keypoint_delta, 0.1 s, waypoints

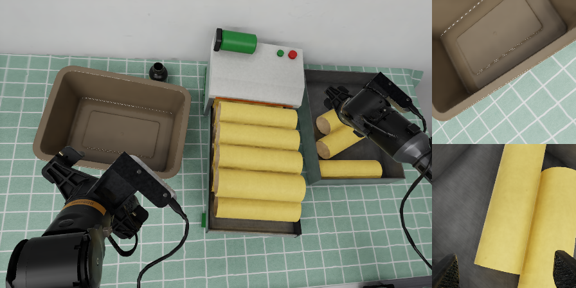R 419 596 307, 42 82 39, 70 -2 -72, 64. L -91 499 103, -3 85 53, 74 37 -56, 99. Camera 733, 16 93 33, 99 -17 0

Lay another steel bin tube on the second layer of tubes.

R515515520527492498501499489 L500501500503501496497497502
